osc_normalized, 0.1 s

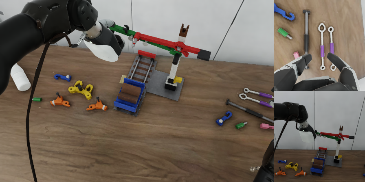R 543 -458 114, 21 3 -98, 93 -30 19, 31, tips -9 129 179, -6 181 173, -12 129 110, -34 125 105, -51 127 109. L 648 88 261, 98 -12 -16, -14 15 -98, 12, tips 50 143 167, 47 176 162, 41 132 105, 62 128 97, 78 128 96. Camera 170 -50 759, 46 6 -88, 12 -99 -1

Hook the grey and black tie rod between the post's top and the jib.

[-0.031, -0.016, -0.048, 0.029, 0.024, -0.022, 0.42, 0.000, 0.000, 0.000, 0.000, 0.000, 0.000, 0.000, 0.000, 0.000, 0.000, 0.000, 0.000, 0.000, 0.000, 0.000, 0.000, 0.000, 0.000, 0.000, 0.000, 0.000, 1.00, 0.000, 0.000, 0.000, 0.000, 0.000, 0.000, 0.000, 0.000, 0.000, 0.000, 0.000, 0.000, 0.000, 0.000, 0.000]
